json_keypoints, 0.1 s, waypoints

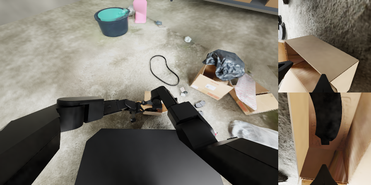R 492 -93 88, -6 -20 -98, 100 2 -6, 0. L 465 15 79, -2 -75 -66, 1 66 -75, 0. Base. Camera 216 27 768, 51 3 -86, 2 -100 -2
{"right": {"points": [499.1, -69.2, 205.3, 482.3, -93.1, 88.5, 502.3, -92.8, 87.2]}, "left": {"points": [466.3, 105.7, 158.4, 464.6, 21.9, 71.8, 464.4, 8.8, 86.9]}, "base": [0.0, 0.0, 0.000]}

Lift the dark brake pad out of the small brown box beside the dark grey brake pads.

{"right": {"points": [500.2, -64.8, 196.6, 479.2, -94.7, 81.9, 499.1, -96.3, 80.4]}, "left": {"points": [463.2, 107.1, 155.9, 462.0, 25.5, 67.4, 461.7, 11.9, 82.1]}}
